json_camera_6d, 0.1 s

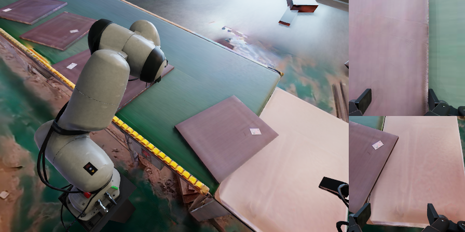R 446 215 430, 20 21 96, 81 51 -28, 89. L -166 -269 1130, -16 29 94, 76 65 -7, 89. Camera 788, 10 -58 -81
{"right": {"position": [0.446, 0.215, 0.430], "rotation": [0.551, -0.831, 0.072, 0.811, 0.513, -0.281], "gripper": 0.089}, "left": {"position": [-0.166, -0.269, 1.130], "rotation": [0.633, -0.704, 0.323, 0.758, 0.648, -0.073], "gripper": 0.089}}

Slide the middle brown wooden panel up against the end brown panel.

{"right": {"position": [0.446, 0.215, 0.430], "rotation": [0.551, -0.831, 0.072, 0.811, 0.513, -0.281], "gripper": 0.089}, "left": {"position": [-0.200, -0.289, 1.139], "rotation": [0.652, -0.697, 0.300, 0.745, 0.663, -0.080], "gripper": 0.089}}
